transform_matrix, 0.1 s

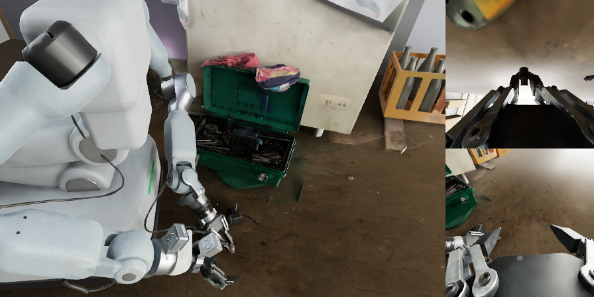R 293 -335 223, 78 20 -60, 25 -97 1, 101. L 301 -195 39, 52 -51 -69, 68 74 -4, 19. Camera 232 -705 953, 6 75 -66, 100 -8 0
right matrix: 0.577 0.255 0.776 0.293 0.161 -0.967 0.198 -0.335 0.801 0.011 -0.599 0.223; gripper: 0.101
left matrix: -0.528 0.675 0.515 0.301 0.442 0.736 -0.512 -0.195 -0.725 -0.043 -0.687 0.039; gripper: 0.019

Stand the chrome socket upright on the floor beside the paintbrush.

left matrix: -0.515 0.688 0.512 0.299 0.456 0.725 -0.516 -0.197 -0.726 -0.032 -0.687 0.030; gripper: 0.000
